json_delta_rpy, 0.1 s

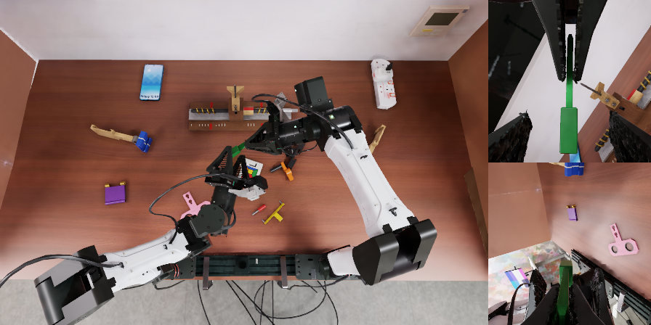R 293 -10 278, -4 86 -50, -9 -50 -86, 4. L 270 28 258, 97 -23 4, -8 -50 -86, 56. Camera 38 5 903, 31 0 -95, 0 -100 0

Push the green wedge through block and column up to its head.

{"right": {"grip": 0.00}, "left": {"position": {"x": 0.6, "y": 0.8, "z": -0.1}, "rotation": {"roll": 0.2, "pitch": 0.0, "yaw": 0.1}, "grip": 0.60}}
